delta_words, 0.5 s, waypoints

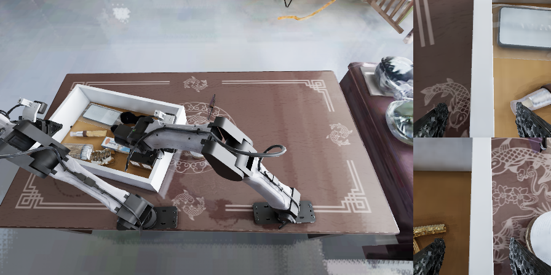R -157 669 391, 18 76 62, 96 0 -28, 61. L -633 668 453, 18 76 62, 96 -1 -27, 63. Camera 746, -3 87 50, 100 3 0

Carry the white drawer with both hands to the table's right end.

R right 3 up 4 tipright 1 close 1 L up 2 away 1 tipaway 0 close 1
